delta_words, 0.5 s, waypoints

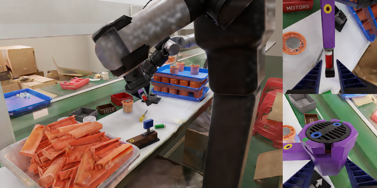R -39 325 1095, -73 68 -10, -37 -26 89, 68. L 10 337 910, 29 80 52, 86 -45 22, 37. Camera 439, 0 34 94, 100 1 0

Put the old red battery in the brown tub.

R away 1 tipaway 0 close 42 L right 3 down 10 away 4 tipaway 0 close 37
